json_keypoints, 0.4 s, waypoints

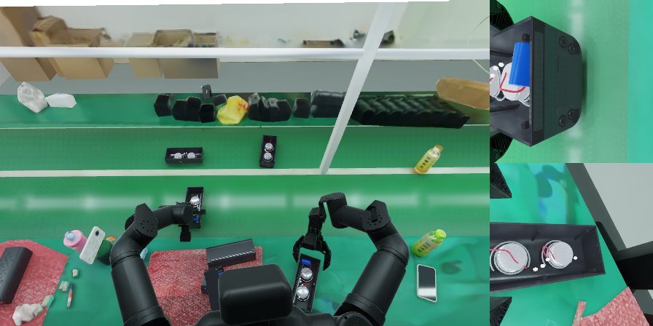R 291 -272 82, -58 8 -81, 43 88 -22, 108. L 628 247 33, 52 -3 -85, 5 100 0, 93. Camera -59 16 1244, 63 -4 -77, -7 -100 -1
{"right": {"points": [360.1, -281.2, 179.0, 263.3, -328.1, 95.8, 318.3, -216.1, 67.2]}, "left": {"points": [565.5, 250.5, 135.6, 631.0, 303.3, 33.1, 625.1, 190.7, 33.4]}}

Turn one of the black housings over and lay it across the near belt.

{"right": {"points": [359.6, -280.0, 178.3, 262.9, -327.2, 95.1, 317.4, -215.0, 66.5]}, "left": {"points": [565.6, 250.6, 130.3, 630.1, 283.3, 27.9, 626.3, 211.1, 28.0]}}
